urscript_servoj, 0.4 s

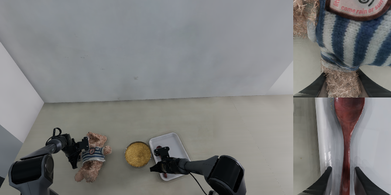R joints 49 92 -31 -37 21 72, 208 -128 34, 33 4 -94, 17 -98 1, 27. L joints 12 96 -44 -1 39 83, 266 350 46, 6 0 -100, -94 -33 -5, 30. Camera -98 -16 927, 68 -3 -73, -4 -100 1
servoj([0.8585, 1.6026, -0.5325, -0.6503, 0.3691, 1.2624]) # right
rq_move(187) # right
servoj([0.2142, 1.6724, -0.7754, -0.0124, 0.6765, 1.4517]) # left
rq_move(178) # left

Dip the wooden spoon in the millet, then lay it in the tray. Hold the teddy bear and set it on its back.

servoj([0.8325, 1.6631, -0.5306, -0.6606, 0.3272, 1.2695]) # right
rq_move(184) # right
rq_move(205) # left
